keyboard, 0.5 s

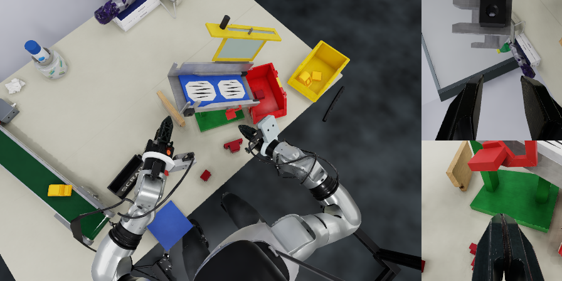R 90 719 234, -70 34 63, 71 21 67, 0. L -108 597 205, 14 24 96, -42 89 -16, 33. Camera 823, 0 96 26, 100 0 0

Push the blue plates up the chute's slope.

R> d44 r24 w33 k2 e3 j2
